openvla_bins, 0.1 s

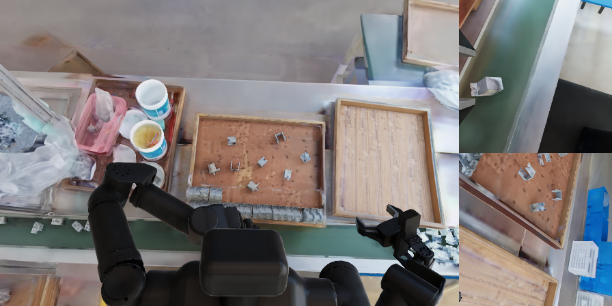R 446 184 1014, -31 -52 80, 93 -32 16, 107. L 67 282 1090, 29 37 88, -93 34 17, 44. Camera 1227, 0 -36 -93

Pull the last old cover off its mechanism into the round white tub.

128 128 128 128 128 128 255 132 135 136 129 104 119 109
